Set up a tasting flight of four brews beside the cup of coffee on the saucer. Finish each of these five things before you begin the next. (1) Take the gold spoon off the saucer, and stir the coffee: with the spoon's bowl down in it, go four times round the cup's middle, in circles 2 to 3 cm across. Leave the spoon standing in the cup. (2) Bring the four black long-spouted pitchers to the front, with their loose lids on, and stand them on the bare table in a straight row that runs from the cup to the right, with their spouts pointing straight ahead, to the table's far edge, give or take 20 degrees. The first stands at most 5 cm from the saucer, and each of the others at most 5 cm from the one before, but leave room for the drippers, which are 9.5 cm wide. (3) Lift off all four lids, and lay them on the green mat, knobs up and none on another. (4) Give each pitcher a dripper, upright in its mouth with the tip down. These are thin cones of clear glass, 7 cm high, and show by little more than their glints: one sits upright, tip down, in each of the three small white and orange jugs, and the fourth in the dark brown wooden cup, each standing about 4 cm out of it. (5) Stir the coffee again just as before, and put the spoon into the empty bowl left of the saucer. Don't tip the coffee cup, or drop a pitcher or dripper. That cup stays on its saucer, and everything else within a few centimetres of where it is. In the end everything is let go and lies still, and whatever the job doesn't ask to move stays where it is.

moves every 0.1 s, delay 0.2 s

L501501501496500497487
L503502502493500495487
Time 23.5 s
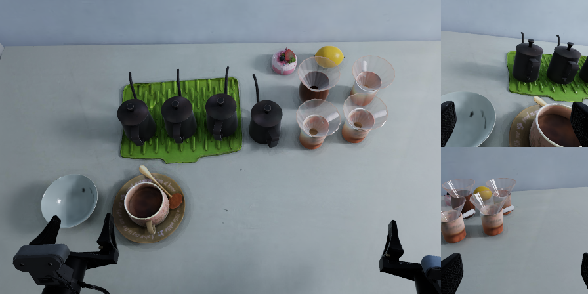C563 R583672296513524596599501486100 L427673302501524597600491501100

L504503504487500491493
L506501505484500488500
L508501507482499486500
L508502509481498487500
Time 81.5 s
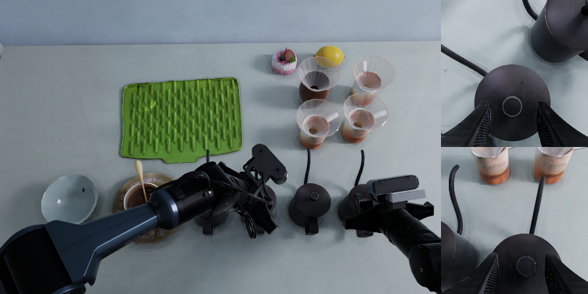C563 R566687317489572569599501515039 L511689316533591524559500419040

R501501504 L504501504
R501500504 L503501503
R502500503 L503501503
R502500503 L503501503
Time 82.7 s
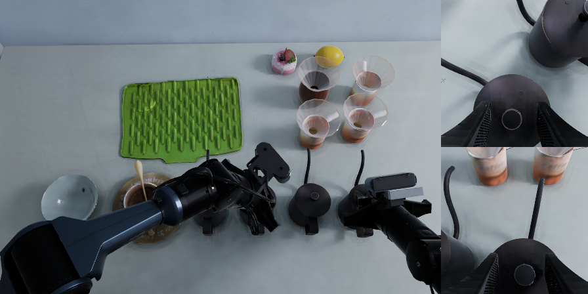C563 R566688318489571569599501514020 L512689317535591524558500419021

R500500500500500500485 L500500500499500500485
R500500500500500500485 L500500500499500500485
R500500500500500500485 L499500500500500500485
R500491500 L498492499
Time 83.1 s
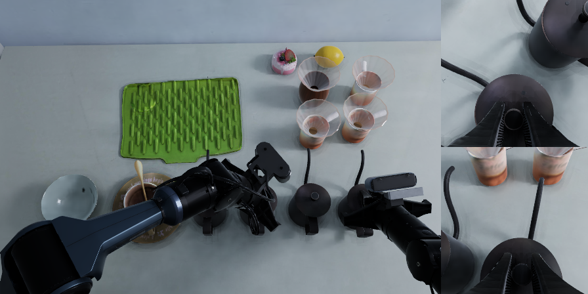C563 R566688318489571569599501514016 L513689317535590524558499419016

R500482500 L498483499
R496470502 L489478507500497500490
R493459506 L481474515500494500490
R485462513502497499490 L472480522500492500490
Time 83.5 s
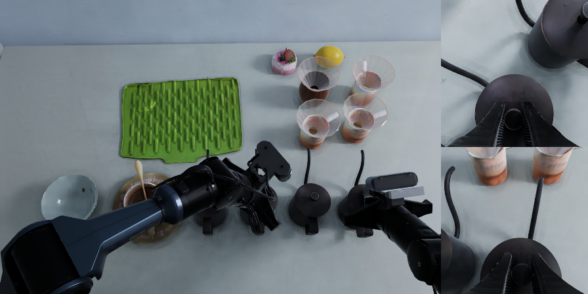C563 R566684319490572568599502513016 L511686319534591524559499419016

R477469518501496499490 L468487525500491500490
R471481523501495500490 L466492526501491500490
R468490526500496500490 L467494526501491500490
R467495527500495500490 L466495525500490500490
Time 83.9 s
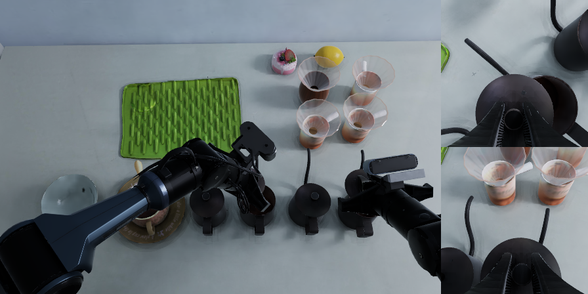C563 R559676325487572569599501517016 L502683329531591528568499426016

R466493529501495500490 L466496525500490500490
R465491530503495500490 L466496525500490500490
R464491531503495500490 L467496525500491500490
R464491531503495501490 L468497525500491500490
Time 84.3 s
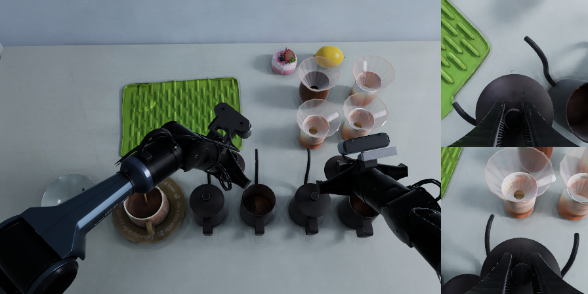C563 R551677333485573566598501521016 L493683337528591531575500434016

R464491531503494501490 L468499525500491500490
R464492530503494501490 L468504525499491500490
R463493529503494501490 L468506525499490500490
R463495529503494501490 L469508526499490500490
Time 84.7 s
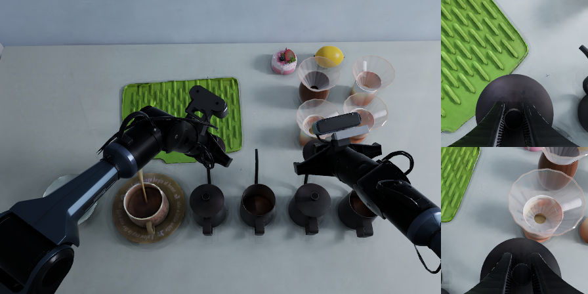C563 R541677343482573566597501525016 L482682347525590535582500443016

R463497529503494501490 L470508527500490500490
R463499529503494501490 L470510527500490500490
R463500528503494501490 L470510528501490499490
R463502527503494501490 L471511528501490499490
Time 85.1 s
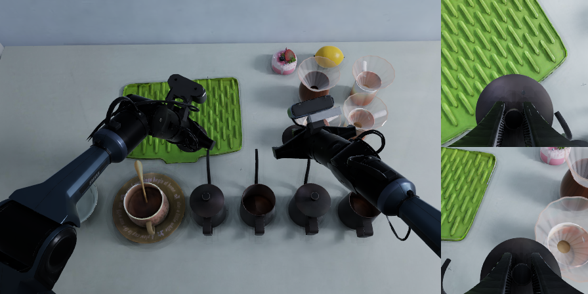C563 R529680353478573565595501531016 L471687357519591536589500454016

R464504527503494501490 L471511528501491499490
R464505527503494501490 L471511528501491500490
R464506527502494501490 L471511528501490500490
R464505526502494501490 L471511528501490500490
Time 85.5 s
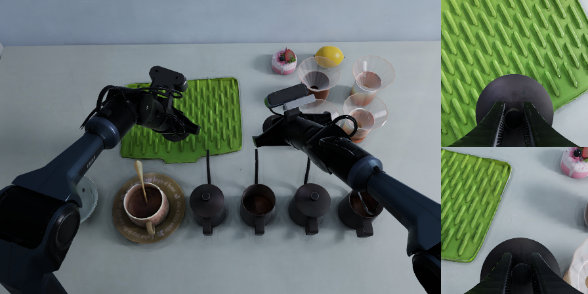C563 R521684361476573564594501535016 L462691365516591538593499463016

R464505526503494501490 L470511529501490500490
R465506525503494501490 L469511529501490500490
R466506525502494501490 L468511528502489500490
R466506525502494501490 L468511528502489500490
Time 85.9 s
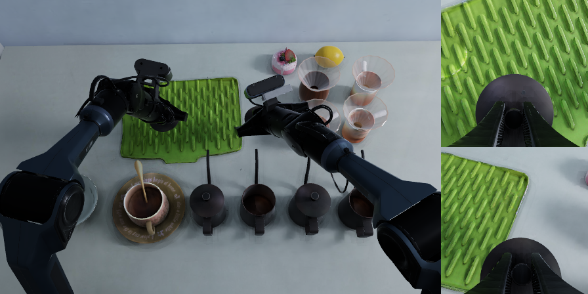C563 R511690371472572563592501540016 L453696374512591539596499473016

R466506524501494500490 L468511528501489500490
R466506523501494500490 L471515526501490501490
R466507522501494500490 L474519523501491501490
R466506521501494500490 L483520514500494501490
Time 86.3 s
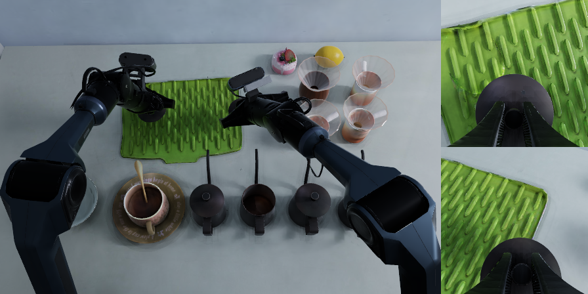C563 R500696381468571562589501545016 L443702385507591541599499486016

R469505519501494500490 L491516508501497500490
R476501513500495500490 L496509505
R480501510500496500490 L498502504
R483502507500497500490
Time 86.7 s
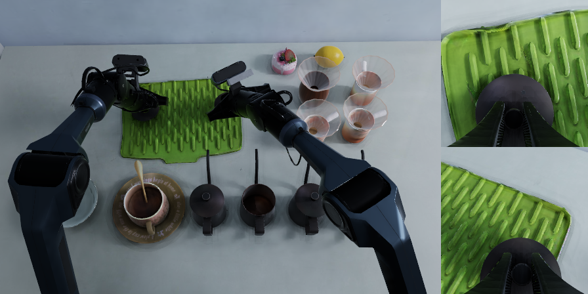C563 R493701388465571561587501549016 L440707387505591541599499489016

R485502506501497500490
R486501504501497500490
R488498503501497500490
R490494501
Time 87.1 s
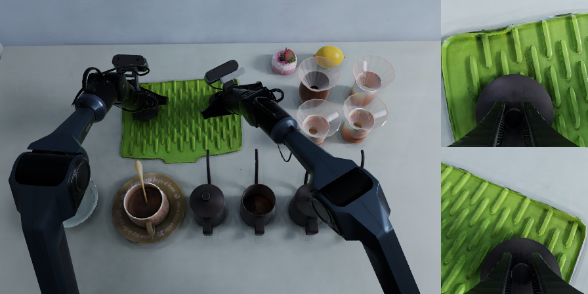C563 R489705391464572560586501551016 L440707388505591542599499489016

R492494500
R493495499
R493498498
R493500498
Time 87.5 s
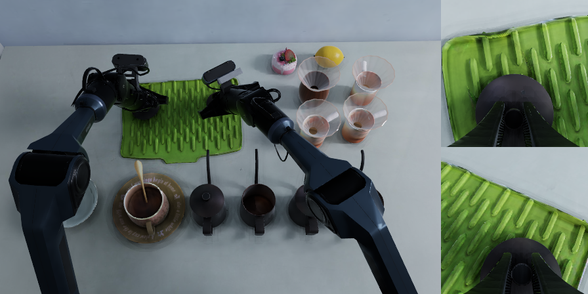C563 R488706392464572560586501551016 L440707388505591542599499489016

R493500498
R493499499
R493499498
R493499498
R494500498
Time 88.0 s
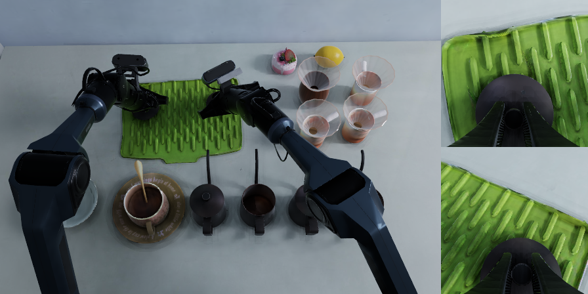C563 R488706392464572560586501551016 L440707388505591542599499489016

R494500498
R494499498
R495499498
R495500497
R496499498
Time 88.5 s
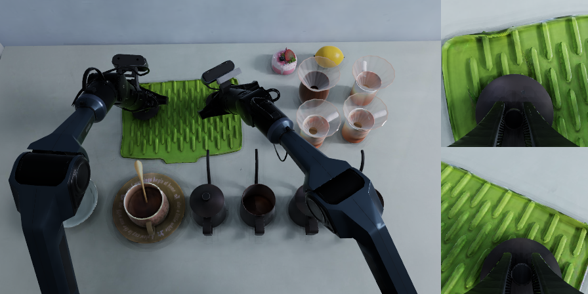C563 R488706392463571560585500552016 L440707388505591542599499489016

R496499498
R497500498
R498500498
R499500498
R499500498
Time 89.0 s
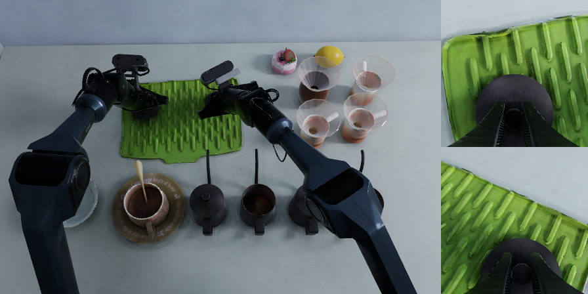C563 R487706392463571560585500552016 L440707388505591542599499489016

hold
hold
R503500501
R503500501
R503500501500500500525 L500500499500500500526
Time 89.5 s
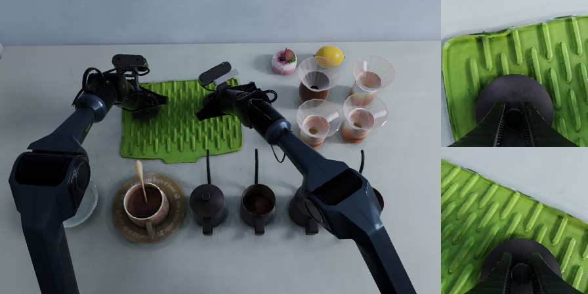C563 R486706391462571560585500553016 L440707388505591542599499489016

R503500501500500500525 L500500499500500500526
R503499501500500500519 L500500500500500500519
R502495503 L500497502
R502494504 L500496502
R501494503 L500497502
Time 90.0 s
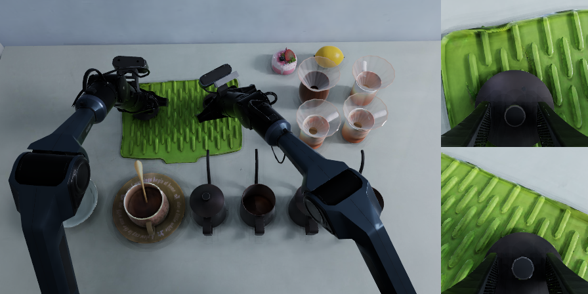C563 R486708391462572558585501553039 L439708387505591541599499489040

R501495503 L500497502
R504488500 L501490500
R508481497 L501482497
R513473491500501500500 L503472491500501500500
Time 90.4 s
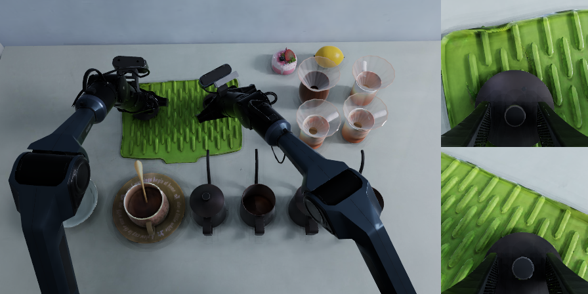C563 R486707390462572558584501554039 L439707387505591542599499489040

R516468486 L505466486499503500500
R519468482498501499500 L509466480499505500500
R521470479497501498500 L512470476498507501500
R523473477496502498500 L516473474498508501500
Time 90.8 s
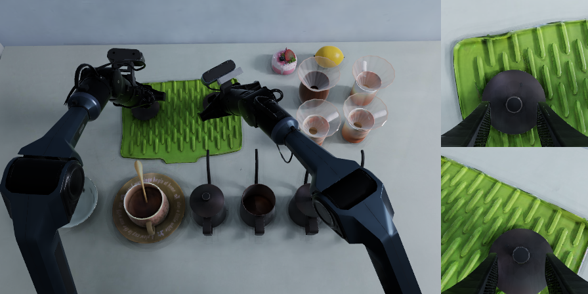C563 R490696385462572558584501554039 L439695384506590543599500488040

R524477474495502497500 L520474472497509500500
R526482471494502496500 L522476471497510499500
R527485470493502496500 L523476470498510499500
R529489469494502495500 L525480468498510499500
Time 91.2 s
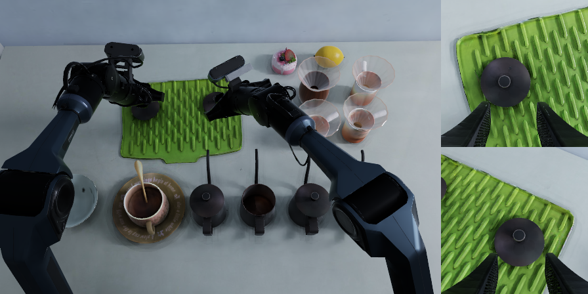C563 R495687378463574557585501553039 L443685378508590543598500480040

R530492468494502495500 L526483467498511500500
R531497467494502496500 L527489465497511500500
R531501466494502496500 L528494463497511500500
R531506466494502496500 L529499462497510499500
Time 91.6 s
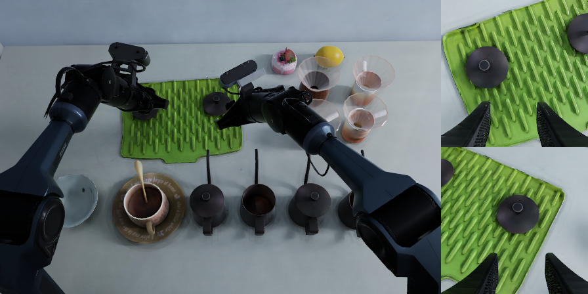C563 R502682367466578553585501552039 L449678368513590542595501470040

R530508466494502496500 L529503461498510499500
R530509467494502496500 L529506462498510499500
R530509468495502497500 L528508464499510499500
R529509469496502497500 L528508466500509499500
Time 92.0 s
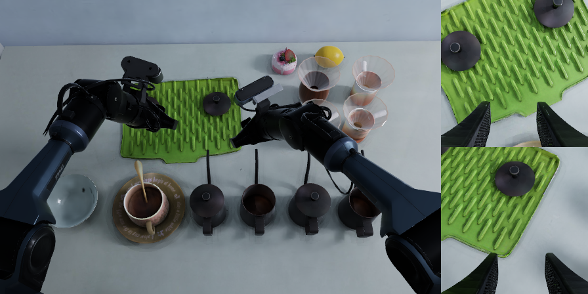C563 R511683355470582548586501552039 L456677355517591538592500460040

R529508469496502497500 L528508466500509499500
R528508469496502497500 L529507466500509499500
R528508468496502497500 L528507466500509499500
R528508468496502497500 L527508466500509499500
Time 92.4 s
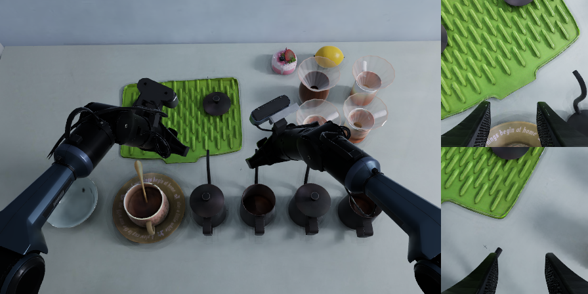C563 R519685344473585544586501551039 L464679344521591536587500450040

R529509468496502497500 L527508466500508499500
R529509468496502497500 L527508465499508499500
R529509468496502497500 L526508465499508500500
R528509468495502497500 L525508466500508500500
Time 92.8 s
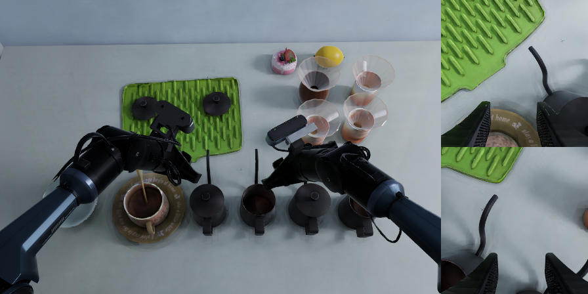C563 R527687332475588541587501550039 L472680332525591534581499442040

R527508470495502497500 L523507469500507500500
R521508477496501497500 L517506477500505500500
R516508481496501497500 L514509483500504500500
R513507485496500497500 L513511487500503500500
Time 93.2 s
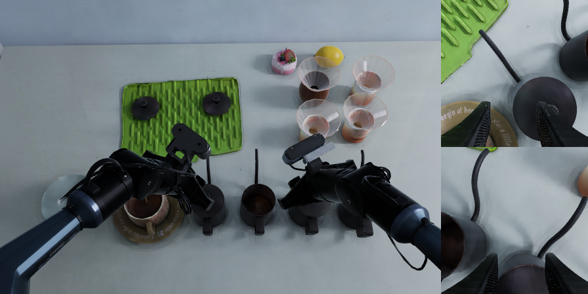C563 R534687323477589540588501548039 L479682322528591531576499435040

R511506487496501498500 L513512488500503500500
R510506489496501498500 L511511490
R509506490497501498500 L509511492499502500500
R507506492497500498500 L507512496
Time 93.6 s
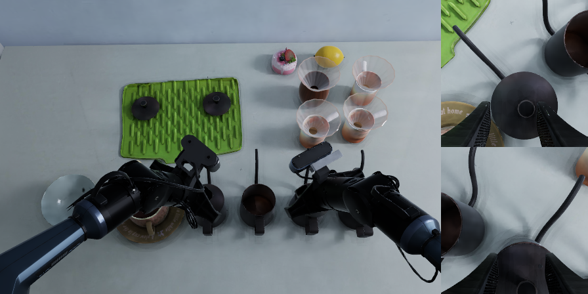C563 R536688320478590539588501548039 L482684318529590531574499432040

R506506494497500498500 L505513498
R505505495497500498500 L505515499
R505505495497501498500 L505516499
R505505495497501498500 L504515499
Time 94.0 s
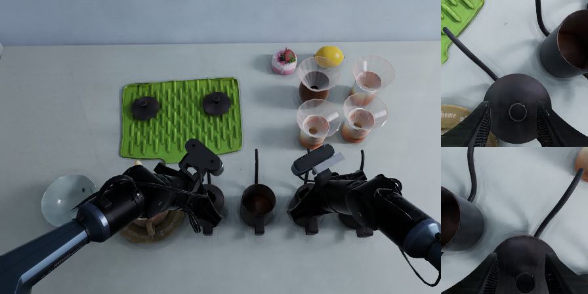C563 R537688319478590538587501548039 L484686318530590532573500432040

R504505496 L503512498
R503503498 L502510498
R502502499 L502509497
L502509497
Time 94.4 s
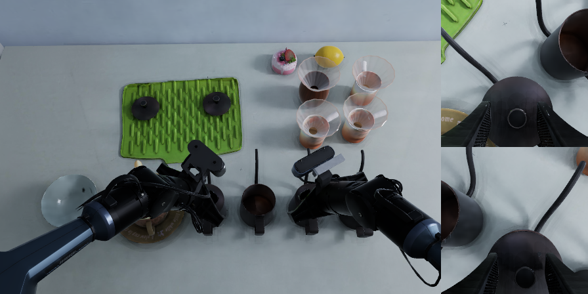C563 R538689318479591536588501548039 L484687318530590532573500432040

L502509497
L502509497
L501507497
L501504498
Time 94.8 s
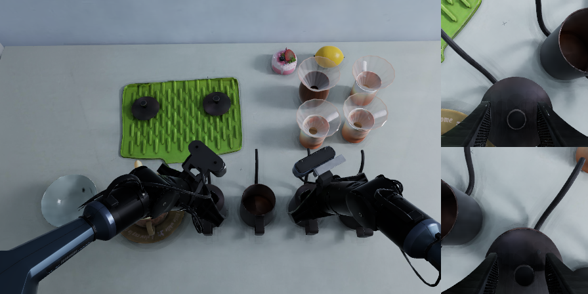C563 R538689318479591536588501548039 L484688318530590531573500431040

L501502499
hold
hold
hold
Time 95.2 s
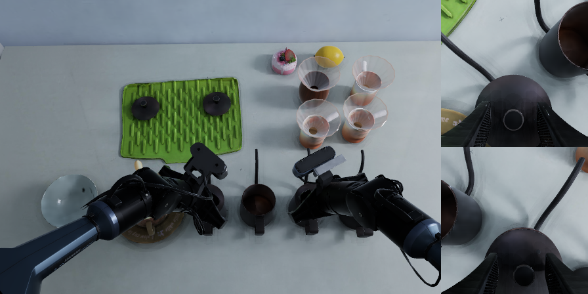C563 R538689318479591536588501548039 L485689318529591530573499431040

R500500500500500500461 L500500500500500500460
R499500500500500500461 L500500500500500500460
R499500500500500500476 L500500500500500500476
R499500500500500500485 L500500500500500500486
R499500500500500500485 L500500500500500500486
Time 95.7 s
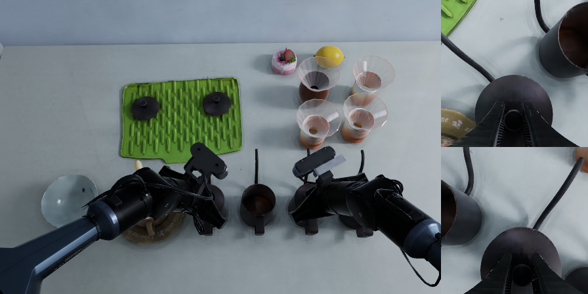C563 R538689318480591536588501547016 L485689318529591530573499431016

R499500500500500500485 L500500500500500500486
R499492500 L499491500
R499483501 L499483500
R491477508 L490477509500497500490
R483472517 L483472518501494500490
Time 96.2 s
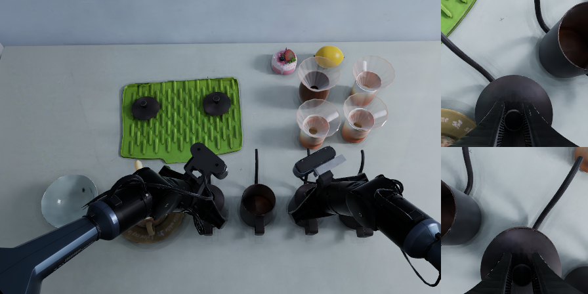C563 R538688318481592535588501547016 L484688317528591529573499431016

R474478525 L474477527502491499490
R470488527 L470484531502490499490
R468495528501501501490 L468490532502490500490
R467496529 L469492533501490500490
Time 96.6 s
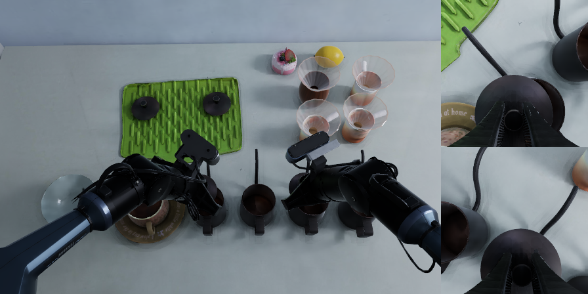C563 R531683326480591536588501547015 L477684325526591532580499440016

R467495530 L469497533501490500490
R467495530 L468500533500489500490
R467495529 L468503532501489500490
R467495529501501501490 L469505533501489500490
